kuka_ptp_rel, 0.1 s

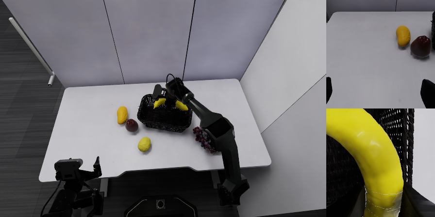R joints 33 124 -111 -9 67 -41, 447 -73 145, 32 4 -95, 91 -30 29, 33. L joints 4 0 -29 -1 63 8, 123 297 226, 86 5 -51, 2 -100 -5, 100. Camera -103 0 925, 55 -4 -84, -6 -100 0

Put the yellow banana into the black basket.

R: PTP_REL {A1 0.30, A2 0.21, A3 -0.41, A4 -0.02, A5 0.19, A6 0.06}
R: GRIP(0.0)
